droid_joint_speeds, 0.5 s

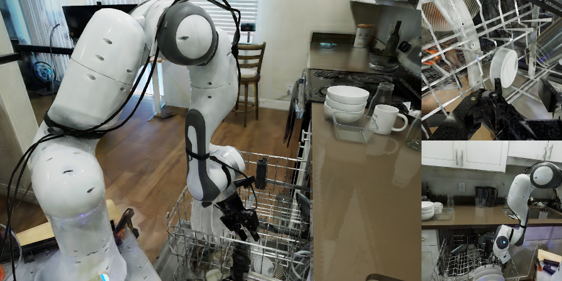R joints -4 31 0 -139 -103 148 -100, 443 -90 -202, 24 -53 -81, 24 -78 58, 48. Camera -30 -507 493, 52 71 -48, 81 -59 1

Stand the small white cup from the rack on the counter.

[0.01, 0.00, -0.01, 0.00, 0.00, 0.00, 0.00, 0.46]
